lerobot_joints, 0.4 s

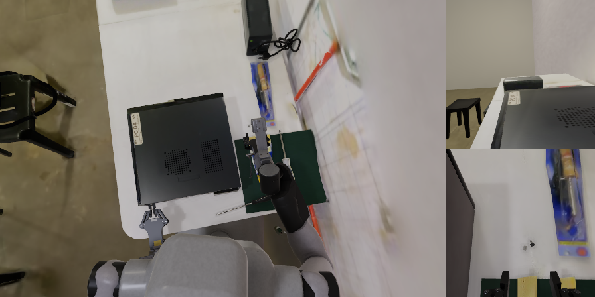R joints 0 21 -23 -121 51 61 -44, 439 -118 98, 68 13 -72, 18 -98 0, 42. L joints 76 11 19 -120 23 -43 44, 167 218 165, 97 23 -1, 23 -97 -2, 6. Camera 167 -18 1154, 20 1 -98, 5 -100 0
{"right_j1.pos": -0.2, "right_j2.pos": 20.6, "right_j3.pos": -23.3, "right_j4.pos": -120.6, "right_j5.pos": 51.4, "right_j6.pos": 60.6, "right_j7.pos": -44.3, "right_grip.pos": 60, "left_j1.pos": 75.7, "left_j2.pos": 11.4, "left_j3.pos": 18.6, "left_j4.pos": -120.0, "left_j5.pos": 22.6, "left_j6.pos": -42.8, "left_j7.pos": 43.8, "left_grip.pos": 8}

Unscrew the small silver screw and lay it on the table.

{"right_j1.pos": -0.2, "right_j2.pos": 20.6, "right_j3.pos": -23.3, "right_j4.pos": -120.6, "right_j5.pos": 51.4, "right_j6.pos": 60.6, "right_j7.pos": -44.3, "right_grip.pos": 61, "left_j1.pos": 69.3, "left_j2.pos": 25.4, "left_j3.pos": 29.0, "left_j4.pos": -120.3, "left_j5.pos": -2.6, "left_j6.pos": -60.1, "left_j7.pos": 40.2, "left_grip.pos": 0}
